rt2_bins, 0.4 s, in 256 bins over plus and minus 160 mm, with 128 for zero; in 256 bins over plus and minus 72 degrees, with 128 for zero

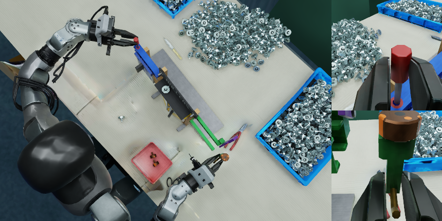R 314 -258 158, 98 -11 -16, -12 -99 -1, 11. L 369 181 240, 62 -77 -14, -78 -62 0, 13. Camera 201 -133 1013, 11 12 -99, 72 -69 0

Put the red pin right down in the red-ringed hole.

0 128 128 128 128 128 128 255 128 128 121 128 128 128 255
